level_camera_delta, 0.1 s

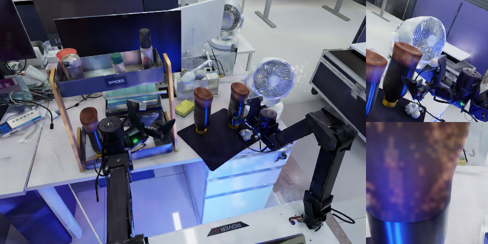R 262 717 849, -31 10 94, 95 0 31, 87. L -61 532 574, 71 0 70, 65 -35 -67, 87. Camera 867, 0 69 73, 100 0 0

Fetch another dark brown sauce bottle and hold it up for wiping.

R494501513501499500501 L500500500500500500501
